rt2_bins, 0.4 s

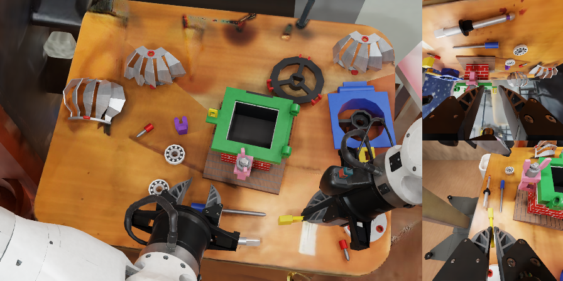R 331 -139 63, -6 57 -82, 100 0 -8, 5. L 365 29 115, 81 -21 -55, 26 97 1, 29. Camera 95 19 924, 39 -1 -92, -2 -100 0

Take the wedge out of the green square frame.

0 127 127 120 129 127 136 255 128 128 128 128 128 128 162
